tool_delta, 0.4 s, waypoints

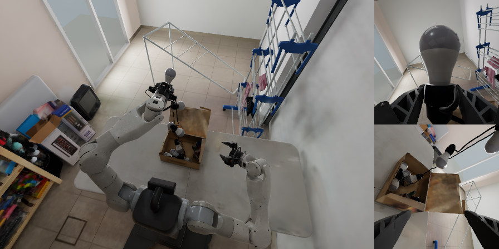R 219 985 506, -58 49 65, 7 -77 64, 82. L -110 675 735, 17 26 95, 93 26 -24, 40. Camera 1412, 0 82 58, 100 0 0

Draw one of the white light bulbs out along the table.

R500500500 L534491491498511494460
